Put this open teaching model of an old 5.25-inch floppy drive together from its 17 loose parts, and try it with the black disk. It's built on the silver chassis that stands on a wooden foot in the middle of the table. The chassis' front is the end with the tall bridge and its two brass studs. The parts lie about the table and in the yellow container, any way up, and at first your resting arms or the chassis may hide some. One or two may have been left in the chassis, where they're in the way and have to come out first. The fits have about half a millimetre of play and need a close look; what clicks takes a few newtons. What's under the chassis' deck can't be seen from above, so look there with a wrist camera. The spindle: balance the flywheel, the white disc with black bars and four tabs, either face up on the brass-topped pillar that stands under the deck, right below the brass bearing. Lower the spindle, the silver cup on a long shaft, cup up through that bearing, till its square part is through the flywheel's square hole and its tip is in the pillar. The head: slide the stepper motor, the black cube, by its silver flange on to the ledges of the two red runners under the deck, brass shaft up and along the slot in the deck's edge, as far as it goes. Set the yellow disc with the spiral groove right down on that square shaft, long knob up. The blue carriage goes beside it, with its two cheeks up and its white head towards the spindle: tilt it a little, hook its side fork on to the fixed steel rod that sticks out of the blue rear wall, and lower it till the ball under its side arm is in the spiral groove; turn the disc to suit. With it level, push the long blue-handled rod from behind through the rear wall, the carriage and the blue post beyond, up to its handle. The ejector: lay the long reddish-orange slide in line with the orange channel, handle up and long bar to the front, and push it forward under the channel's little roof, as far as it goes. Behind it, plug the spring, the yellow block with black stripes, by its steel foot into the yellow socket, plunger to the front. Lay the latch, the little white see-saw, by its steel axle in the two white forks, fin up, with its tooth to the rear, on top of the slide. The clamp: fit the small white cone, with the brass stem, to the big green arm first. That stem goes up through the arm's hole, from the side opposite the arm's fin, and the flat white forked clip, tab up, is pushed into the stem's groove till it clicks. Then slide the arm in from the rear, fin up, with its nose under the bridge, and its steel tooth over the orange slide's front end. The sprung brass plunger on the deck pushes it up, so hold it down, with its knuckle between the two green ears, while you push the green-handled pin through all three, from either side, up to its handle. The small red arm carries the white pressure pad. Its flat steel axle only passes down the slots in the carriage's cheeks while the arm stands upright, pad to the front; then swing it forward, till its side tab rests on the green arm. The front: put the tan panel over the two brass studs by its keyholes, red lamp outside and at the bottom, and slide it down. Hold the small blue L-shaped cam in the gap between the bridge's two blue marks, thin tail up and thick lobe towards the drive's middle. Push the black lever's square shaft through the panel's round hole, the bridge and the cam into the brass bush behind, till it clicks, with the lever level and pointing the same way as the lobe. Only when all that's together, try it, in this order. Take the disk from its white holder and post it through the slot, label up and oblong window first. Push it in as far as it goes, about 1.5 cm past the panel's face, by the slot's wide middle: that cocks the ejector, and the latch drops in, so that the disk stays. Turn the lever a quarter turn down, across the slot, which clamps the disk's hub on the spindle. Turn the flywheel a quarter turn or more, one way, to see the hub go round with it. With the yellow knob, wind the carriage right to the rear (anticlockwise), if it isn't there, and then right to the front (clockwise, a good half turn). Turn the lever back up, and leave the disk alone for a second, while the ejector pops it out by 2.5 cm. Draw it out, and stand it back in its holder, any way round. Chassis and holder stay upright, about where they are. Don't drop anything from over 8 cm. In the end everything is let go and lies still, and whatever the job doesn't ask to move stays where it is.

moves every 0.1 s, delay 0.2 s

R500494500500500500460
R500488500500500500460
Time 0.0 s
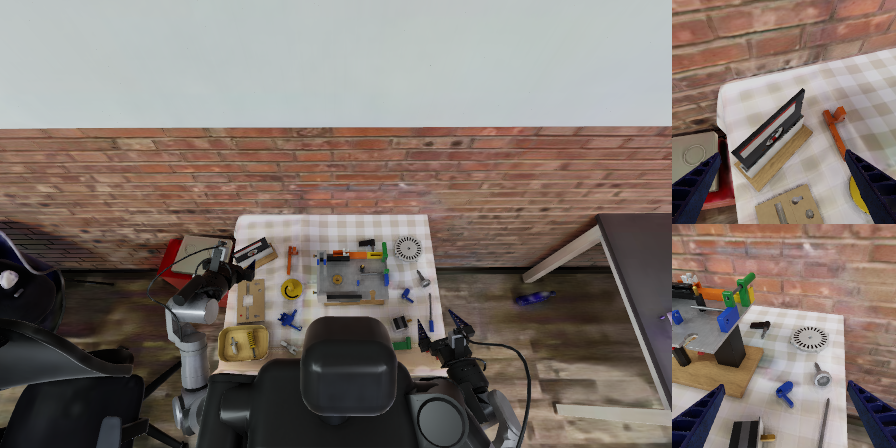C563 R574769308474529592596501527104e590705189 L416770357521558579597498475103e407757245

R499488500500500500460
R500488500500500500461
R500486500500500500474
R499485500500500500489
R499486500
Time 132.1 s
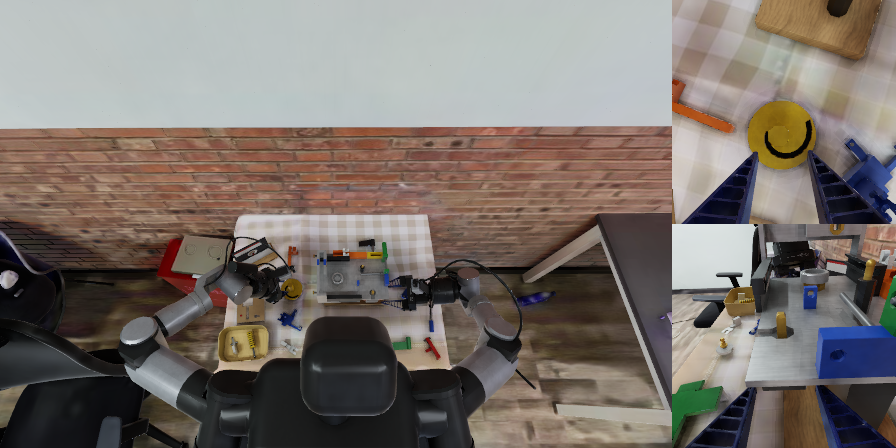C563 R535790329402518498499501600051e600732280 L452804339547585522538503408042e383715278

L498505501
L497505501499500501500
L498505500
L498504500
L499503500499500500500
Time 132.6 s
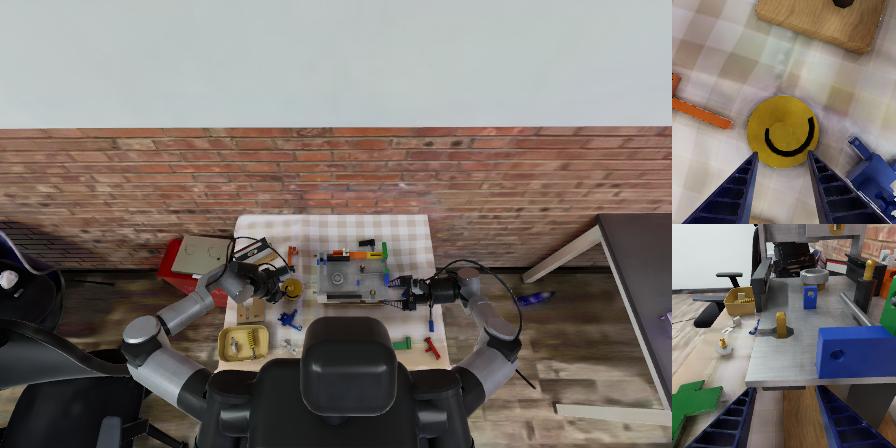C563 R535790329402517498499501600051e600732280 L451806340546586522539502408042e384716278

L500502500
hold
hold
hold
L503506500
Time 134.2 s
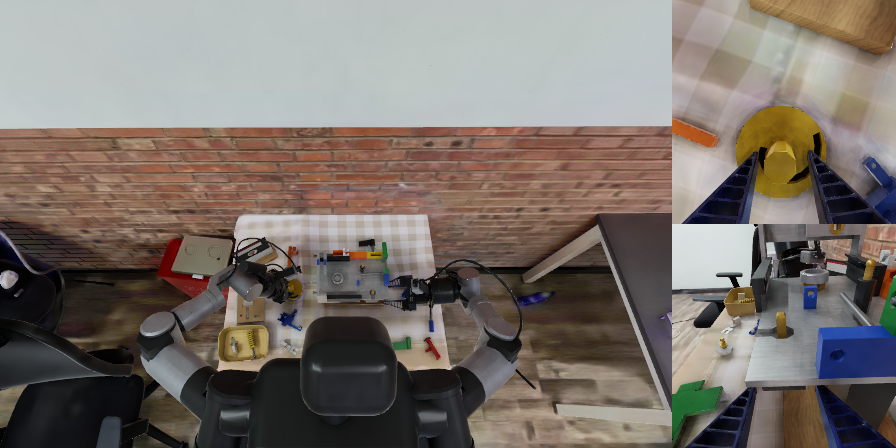C563 R535790329402517498499501600051e600732280 L455816341545587519539500408042e389724282

L502504501
L501502501501500500466
L500500501500500500466
L500500499500500500480
L500500500500500500491
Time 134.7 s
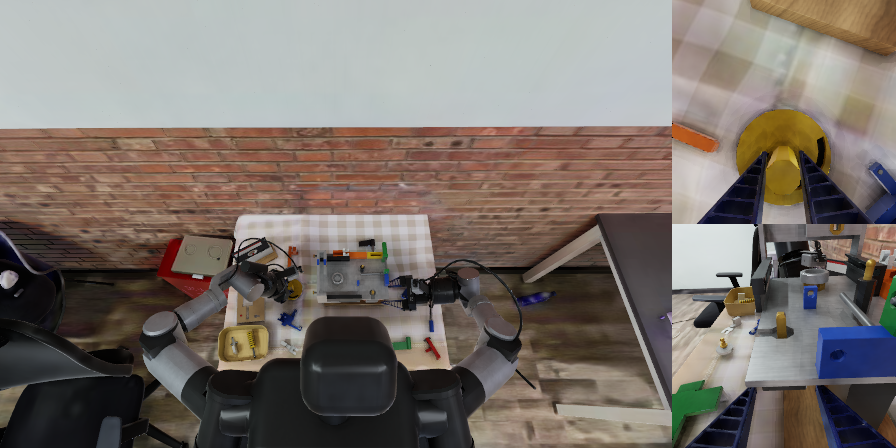C563 R535790329402517498499501600051e600732280 L456817342545587520539500408018e390724282

L500500500500500500491
L500501500500500500491
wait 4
L500491500
L500481500
L500469501
L502463500501501498490
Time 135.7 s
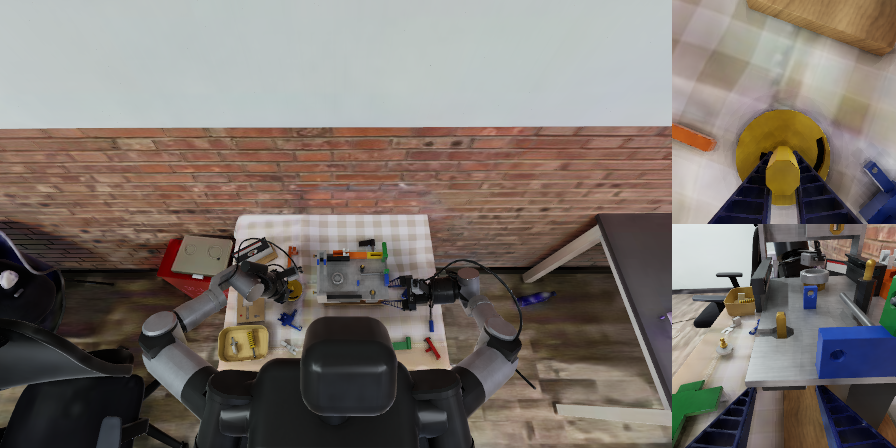C563 R535790329402517498499501600051e600732280 L456814341545587519539500408018e389722282

L504454499500502497490
L504447499500503498490
L506443500501503498490
L508444499501503498490e493480497
L510444499501503498490e496483500
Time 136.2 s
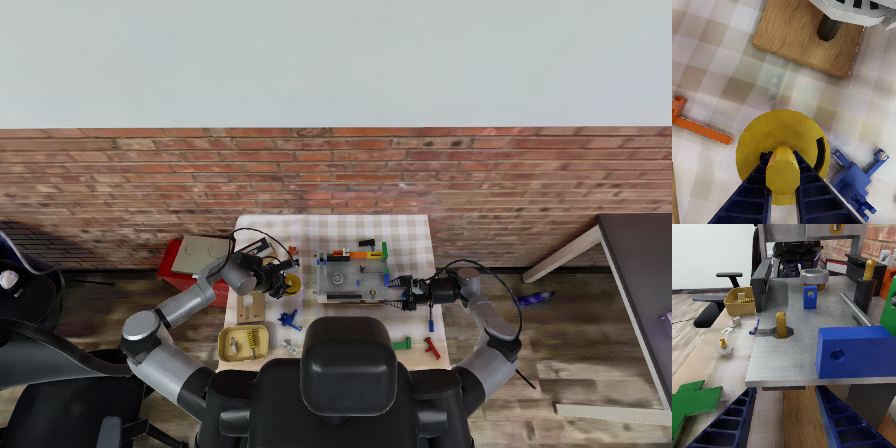C563 R535790329402517498499501600051e600732280 L457791340548586517537498407018e385711281

L512444500500503497490
L514445500500504498490
L517446501501504499490
L522448500501505499490
L527450499501506498490
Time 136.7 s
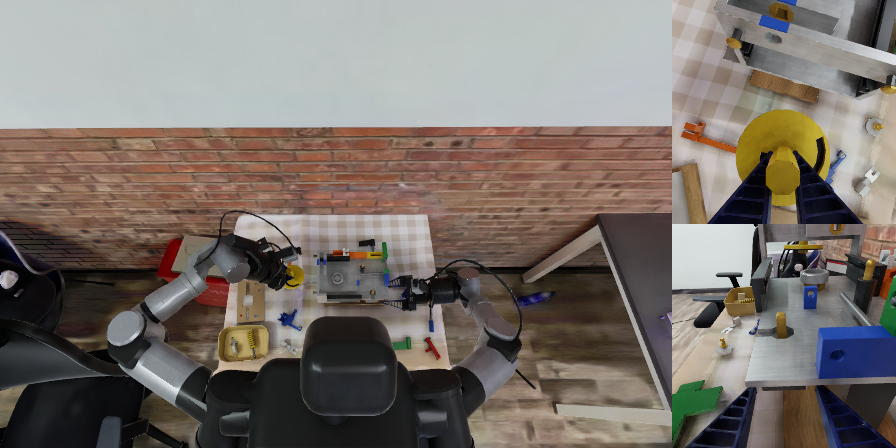C563 R535790329402517498499501600051e600732280 L464763339552584513531495405018e385702284

L536457498501506498490
L541463498501507499490e527500529
L540477496501507500490e529504528
L537488497501505500490
L534495495500505501490
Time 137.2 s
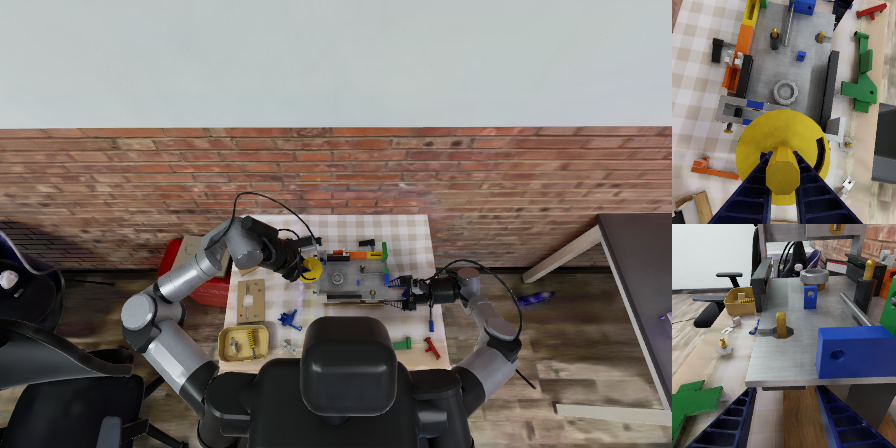C563 R535790329402517498499501600051e600732280 L482744338555583507520496402018e395699295

L534501495501505501490
L533506495501504501490
L533508493501504501490
L520504497
L518507496500502501490
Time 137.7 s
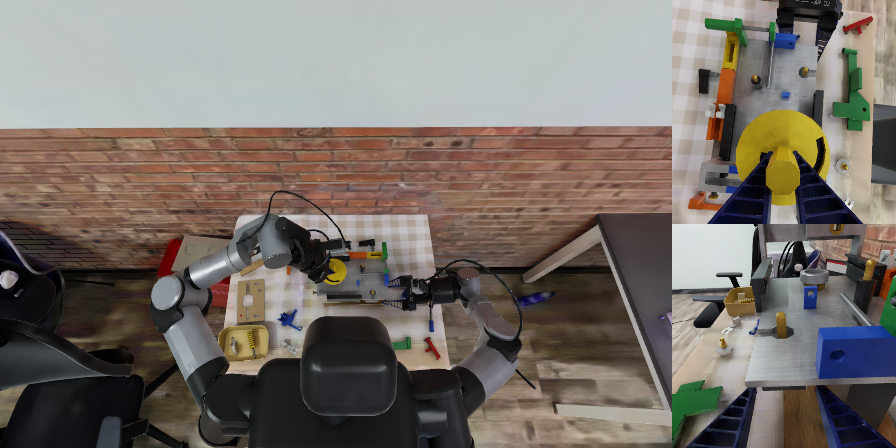C563 R535790329402517498499501600051e600732280 L500746335554584504512497401018e408701305

L525513496501502501490
L531516492501504501490
L518508496e517509506
L517510495500501501490e517510504
L523516494500501501490
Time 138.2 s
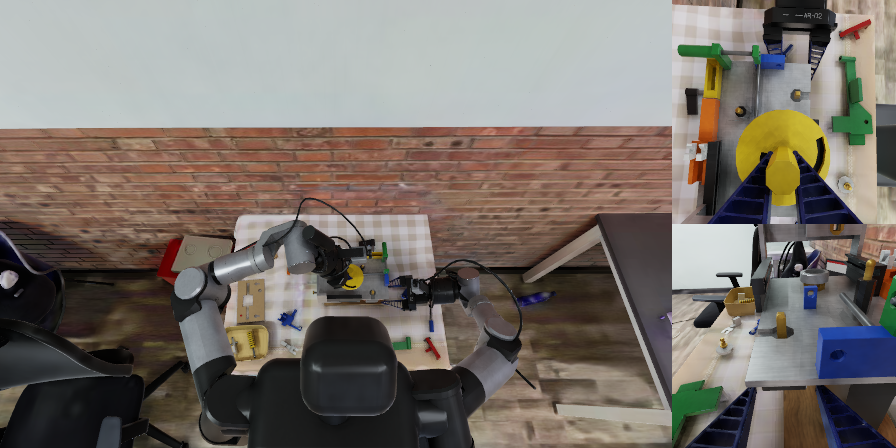C563 R535790329402517498499501600051e600732280 L511752333552585502507498400018e418705309

L528521491500503501490
L516511496
L514510496501501501490
L517513497501502501490
L518514493
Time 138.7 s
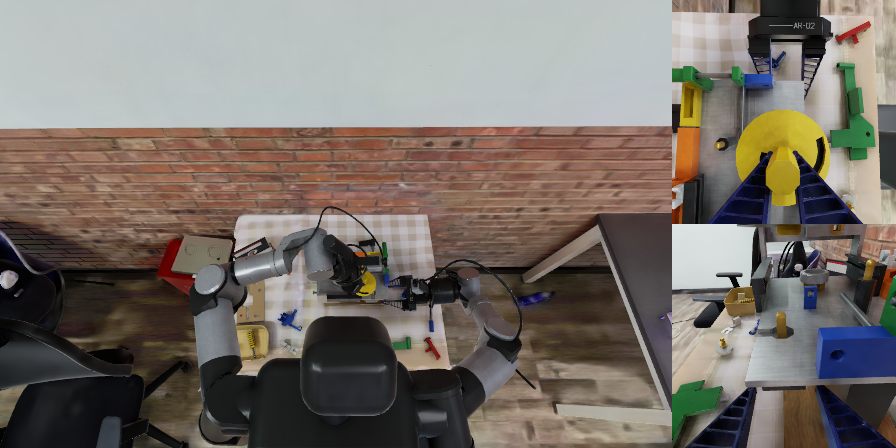C563 R535790329402517498499501600051e600732280 L521760331551586502505499400018e427709311

L512510498501501501490
L510508497
L508507498
L506507498
L505506499
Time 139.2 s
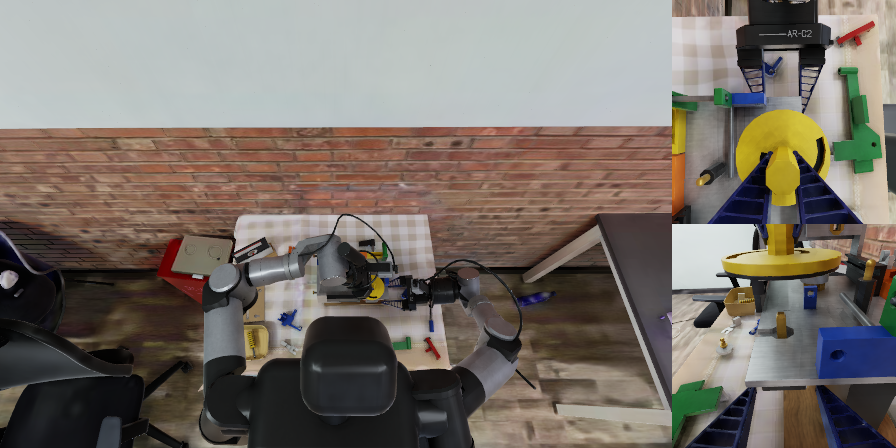C563 R535790329402517498499501600051e600732280 L528766328550587501502500400018e433711312

L503504499
L501503500
L500504501
L500506500
L500506500
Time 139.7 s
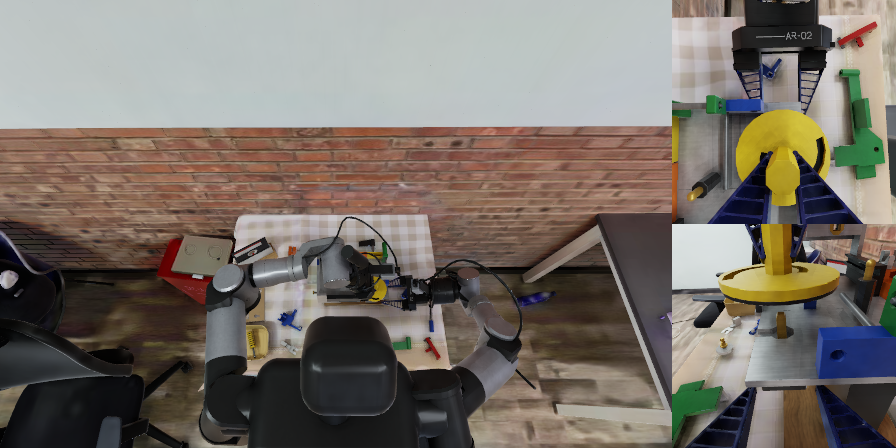C563 R535790329402517498499501600051e600732280 L530768328550587501502500400018e434713312

L500505499
L500502500
hold
hold
hold
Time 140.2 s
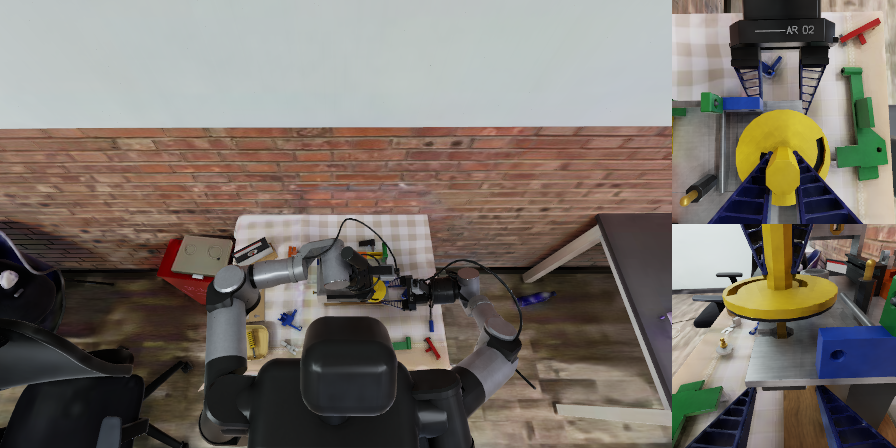C563 R535790329402517498499501600051e600732280 L529770328549587501502500400018e434714312

L501503499
L501506499
L500506499
L499504500
L500504500
L500504500
L500504500
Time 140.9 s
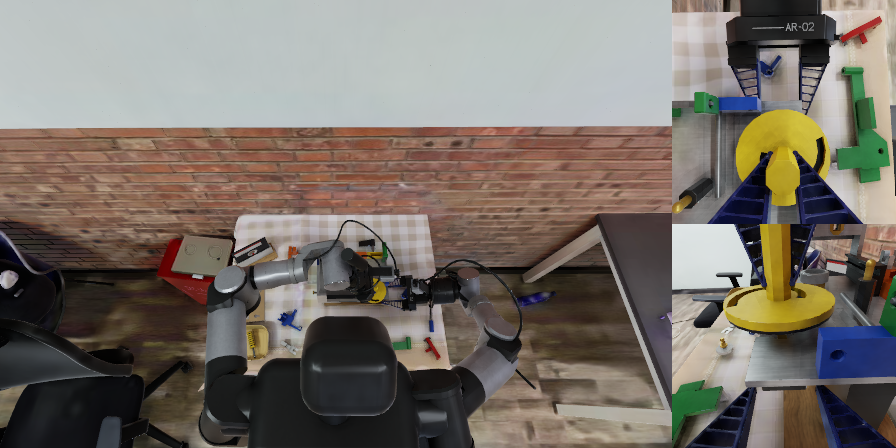C563 R535790329402517498499501600051e600732280 L530773328550587501502500400018e434715311

L500504500
L500504500
L500502500
hold
hold
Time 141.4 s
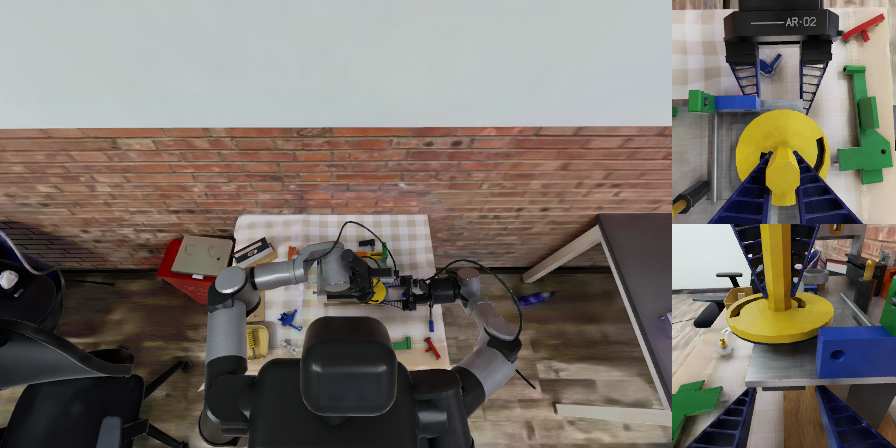C563 R535790329402517498499501600051e600732280 L530774328550587501502500400018e434716311

hold
L500503500500500501508
L500506500
L499506500
L499505500
L500504500
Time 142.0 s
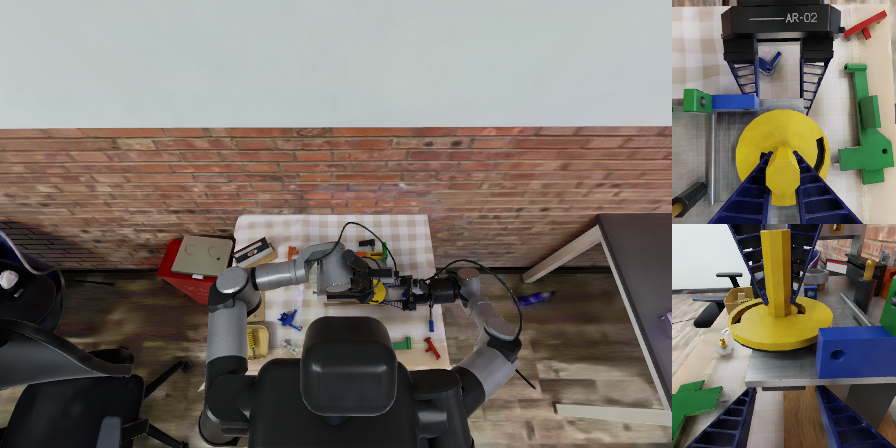C563 R535790329402517498499501600051e600732280 L530776328549587501502500400018e435716311

L500504500
L500504500
L500504500
L500503500
hold
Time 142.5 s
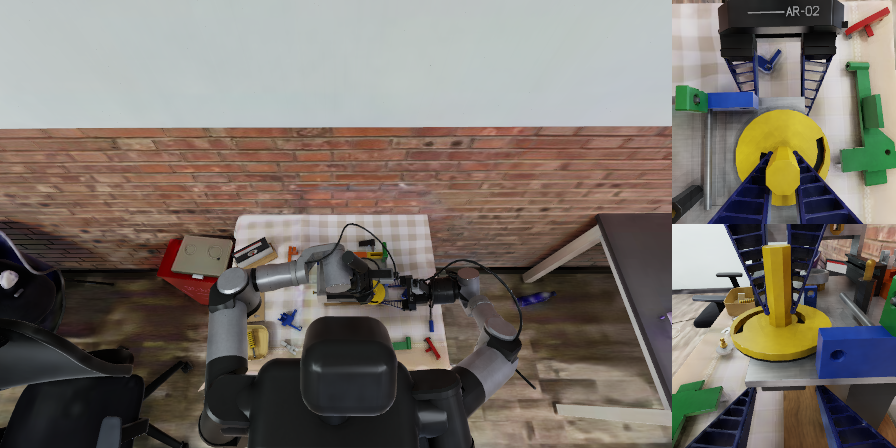C563 R535790329402517498499501600051e600732280 L530778328549587501502500400018e435717311

hold
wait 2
L499501500500500500514
L499501500500500500509
hold
hold
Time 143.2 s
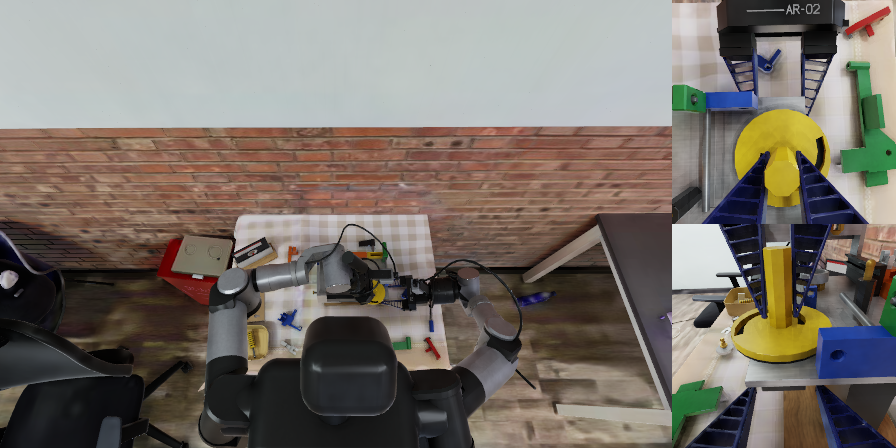C563 R535790329402517498499501600051e600732280 L530778328549587501502500400028e434717311

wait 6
L496492500
L491484500
L487481500501500501520
L485482499501501502520
L478483497502503504511
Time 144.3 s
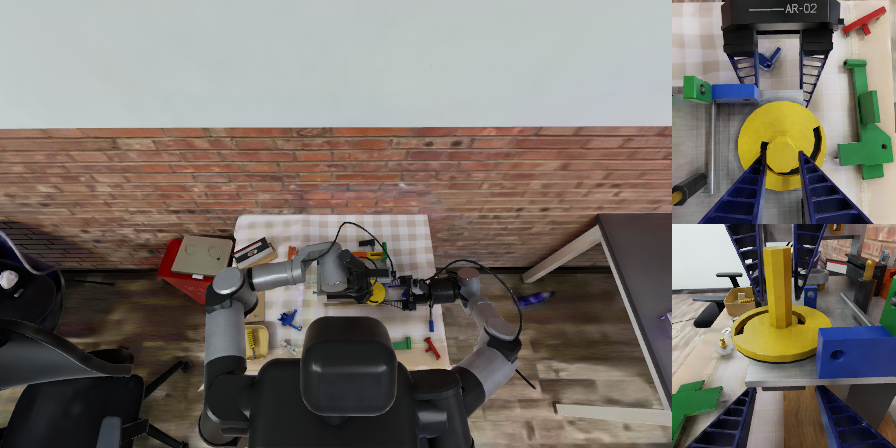C563 R535790329402517498499501600051e600732280 L526774328548588501503500400036e431715311

L471483496504503506500
L475486495504503506500
L476485493504504507500
L472483491505504508500
L472482492505504508500e490488499
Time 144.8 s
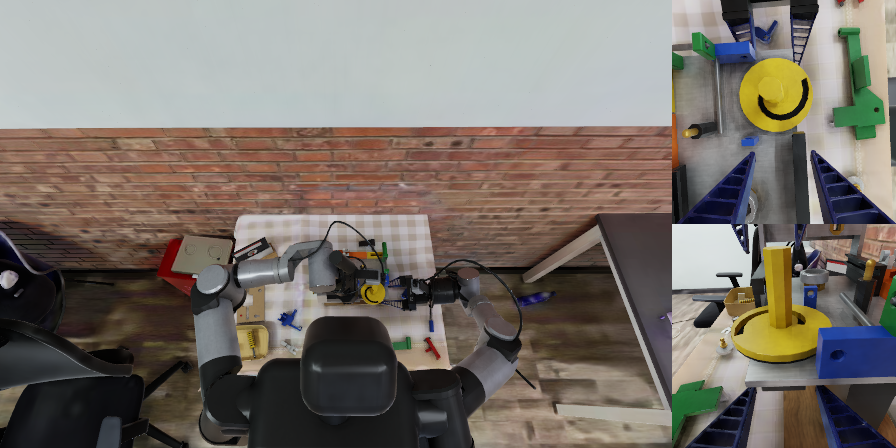C563 R535790329402517498499501600051e600732280 L513766325539592503497505400047e425708311

L473483490504505509500e494488500
L473483488505505509500
L473483489505504509500
L472486487505505510500
L471488486506506511500
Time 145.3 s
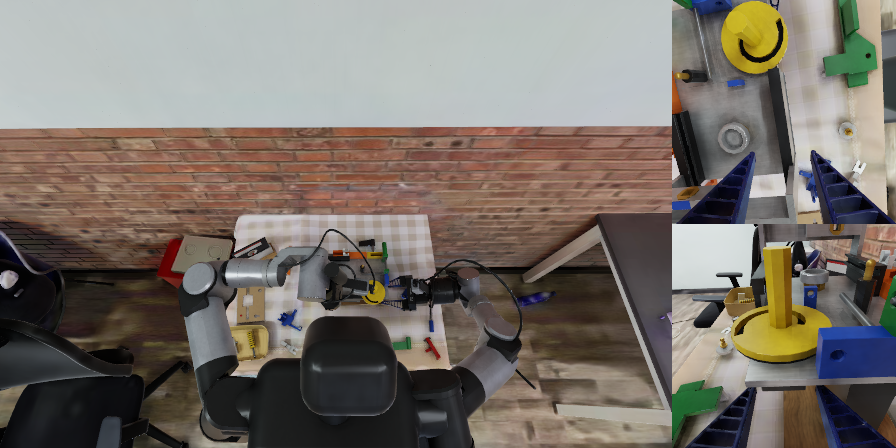C563 R535790329402517498499501600051e600732280 L497758319523597508488511401047e421699311

L477491488504506509500e497474498
L476500489503506510500e496476498
L470507489505506512500
L475508489504505510500
L478514493503505507500
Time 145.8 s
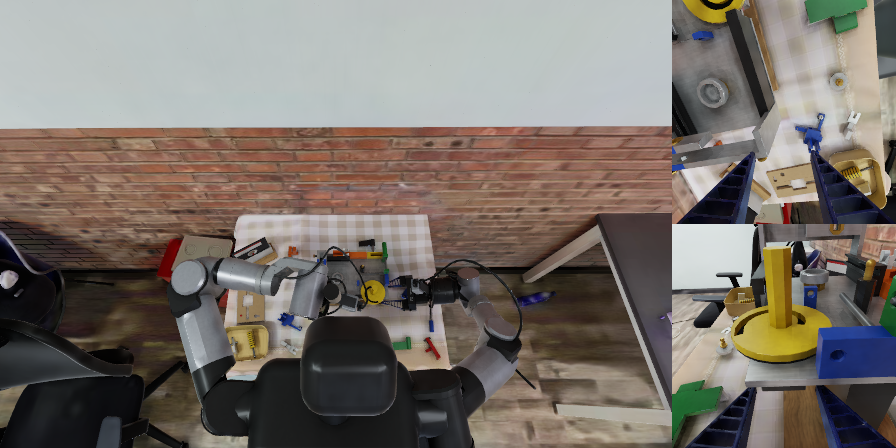C563 R535790329402517498499501600051e600732280 L483756312505599514475515404047e418690310

L477522495502505507500e494492497
L474526493501504508500e496492498
L476525497502504507500
L479528497501504506500
L480530497500503506500
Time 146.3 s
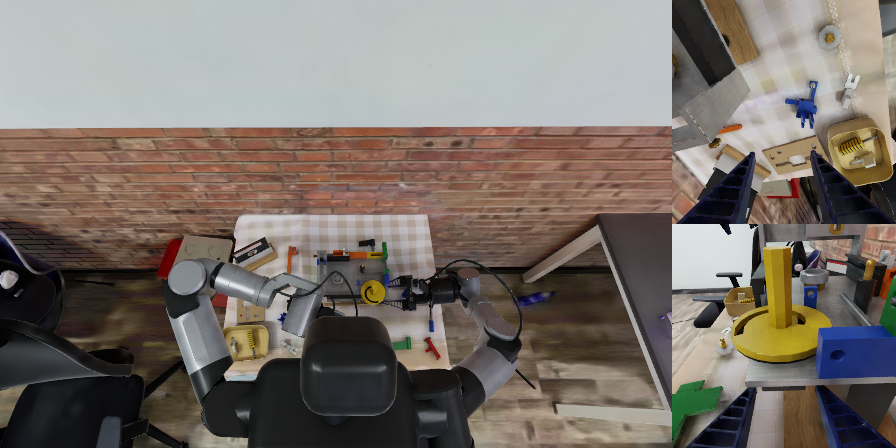C563 R535790329402517498499501600051e600732280 L472767310494598519465516408047e416690309

L480530497500502505500
L481531498500502504500e496509499
L481531498499502504500e496508498
L481530501500502504500
L482531501500502504500
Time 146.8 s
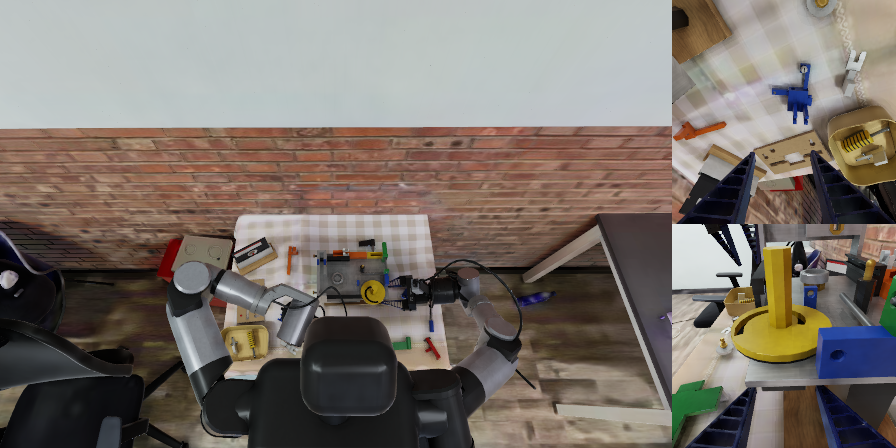C563 R535790329402517498499501600051e600732280 L462782309487597520459513410047e414696308

L483529500499501504500
L489519499
L492515500500501501500
L492515501
L491515500500500502500
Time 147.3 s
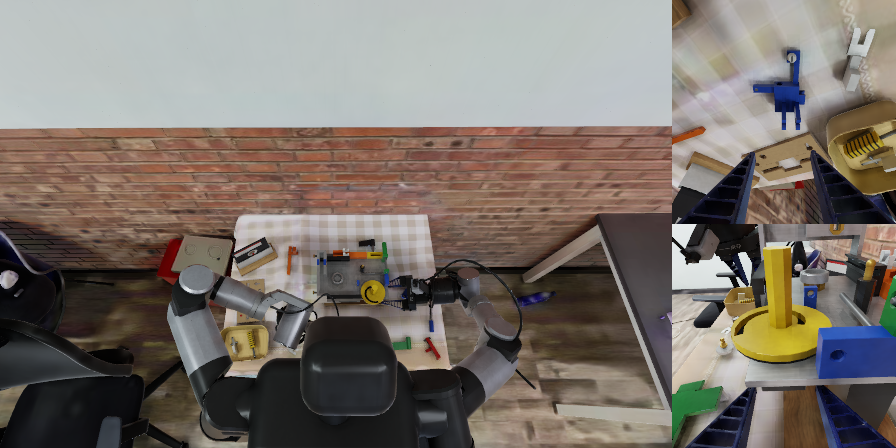C563 R535790329402517498499501600051e600732280 L455794310484596521456512411047e411702307

L493512501
L495510501
L496508500
L496507500500500501500
L496506501
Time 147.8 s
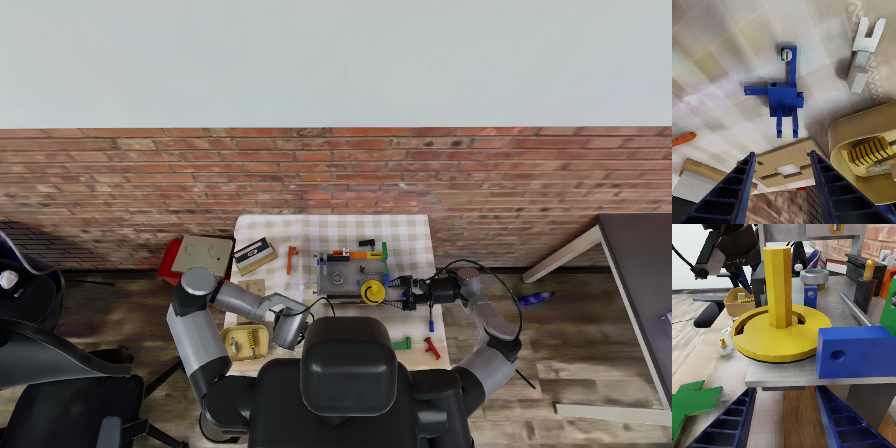C563 R535790329402517498499501600051e600732280 L452800310482596521455511411047e410705306

L497506501
L497506500
L497505500500500501500e496509497
L498503500e497507497
hold
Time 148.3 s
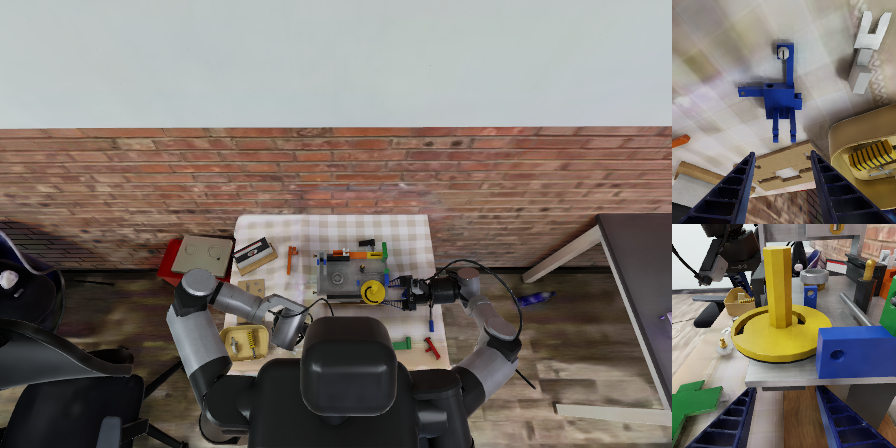C563 R535790329402517498499501600051e600732280 L451803310481596521454511412047e410707305

hold
hold
L498507503
L497515504499500499500
L496517503
L495514503
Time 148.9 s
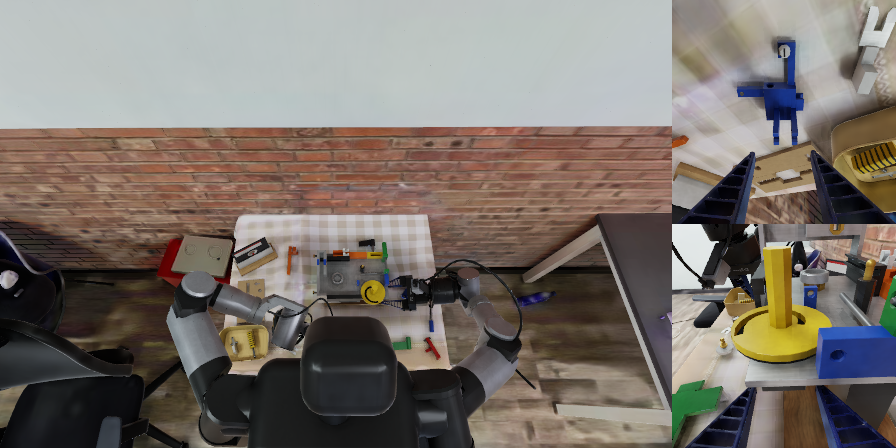C563 R535790329402517498499501600051e600732280 L450806311482596521454511412047e409709304

L496511502
L498510501e495511495
L498508501e495511494
L499507500
L499506501
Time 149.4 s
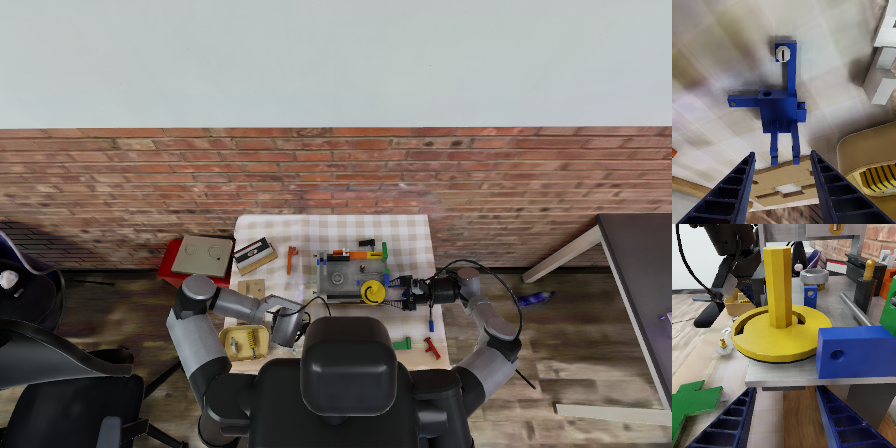C563 R535790329402517498499501600051e600732280 L449811313482596520455510411047e407713303

L500504501
L499505500
L499506500
L499505499
L500502500499501500465
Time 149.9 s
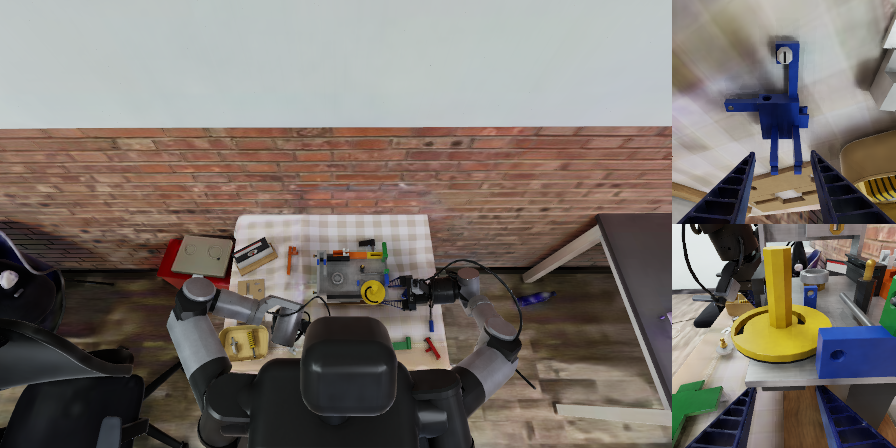C563 R535790329402517498499501600051e600732280 L448814313482596521455511411047e407715302

L501501500499501500465
L500500500500500500479e498504497
L500500500500500500489e498504497
L499501499500500500489
L499500500500500500489
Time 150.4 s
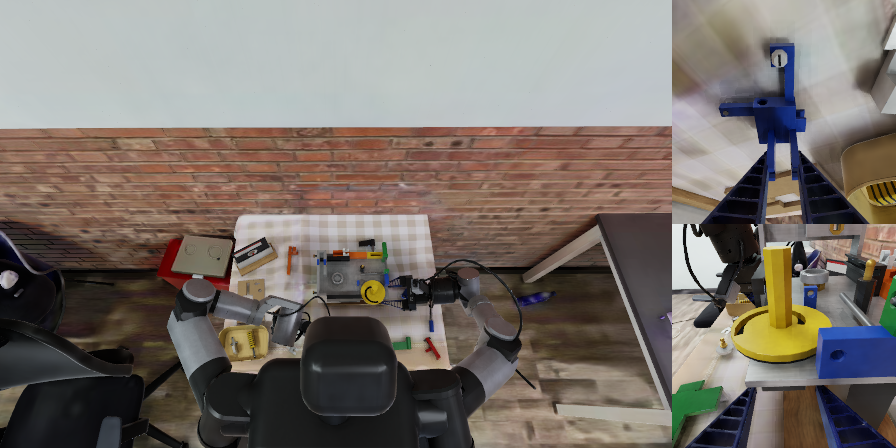C563 R535790329402517498499501600051e600732280 L448814313482596520454510412024e406715302

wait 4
L500490500
L500480500
L495474510502495498490
L487472518503490497490
L482468523504485497490
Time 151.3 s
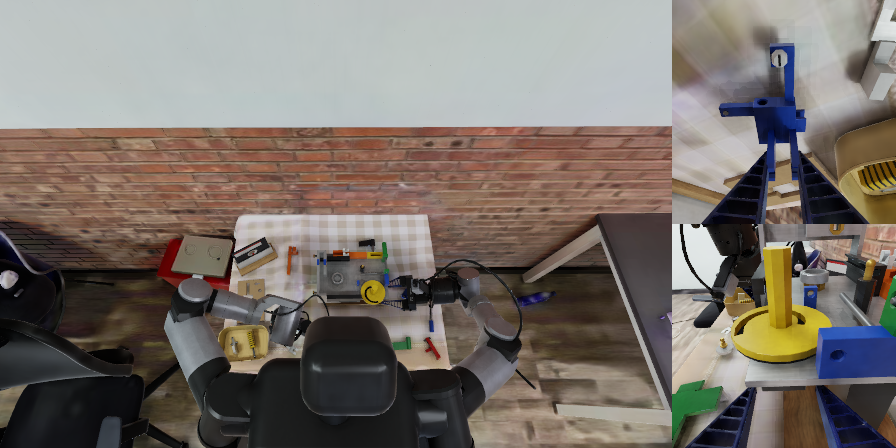C563 R535790329402517498499501600051e600732280 L446808314482596519457510410024e403711300

L481464525504483496490
L482463526505483495490
L484464525505482495490e482480486
L487465521504482496490e486484488
L487466519505481496490
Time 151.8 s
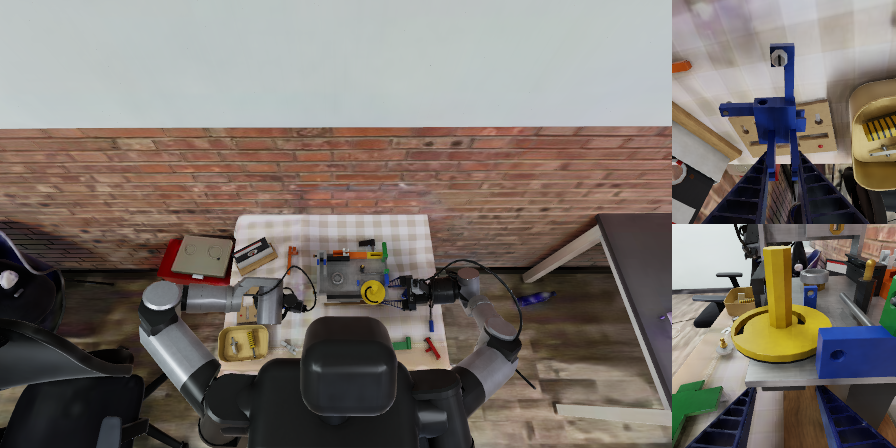C563 R535790329402517498499501600051e600732280 L436791325482596520488518402024e394699295

L489467518505482495490
L491467517504482495490
L493467516504482496490
L495468515504482496490
L497469512504482495490
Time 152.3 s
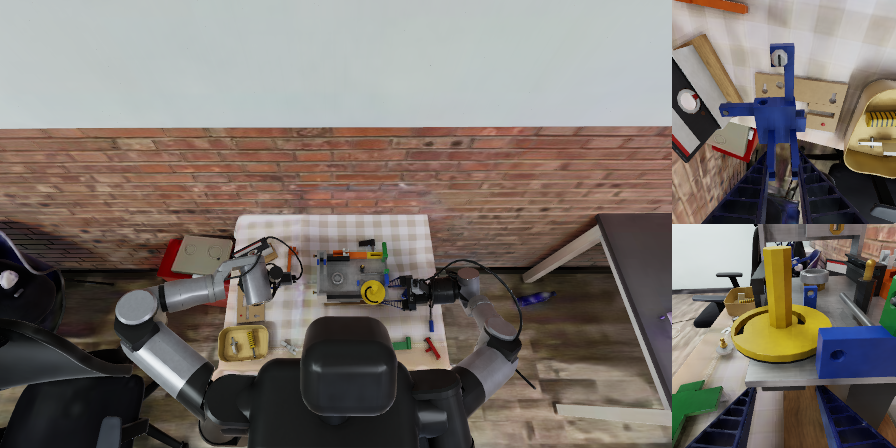C563 R535790329402517498499501600051e600732280 L430774332483597519523523406024e389691290

L498470511504482495490
L500471510504482495490
L502471509504482495490
L504472507503482496490
L505474506503482496490
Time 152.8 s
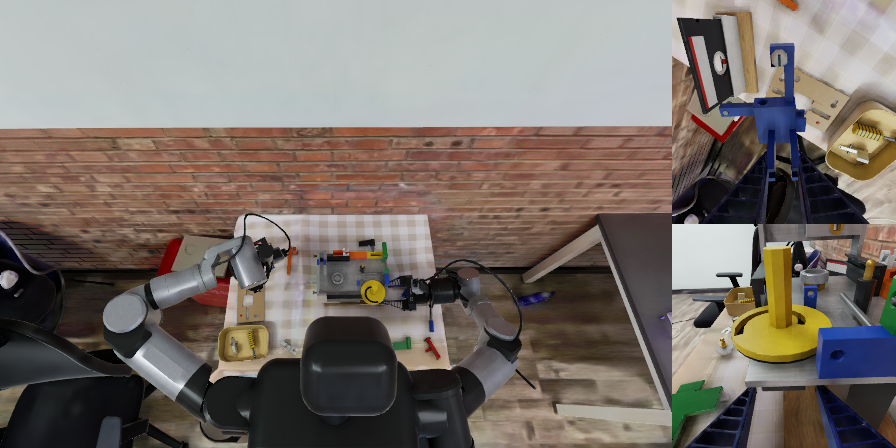C563 R535790329402517498499501600051e600732280 L429760336485597519556524421024e389685289

L509475505503482495490
L510476504503482495490
L512477504502483495490
L513478502502483495490
L514479502502482495490
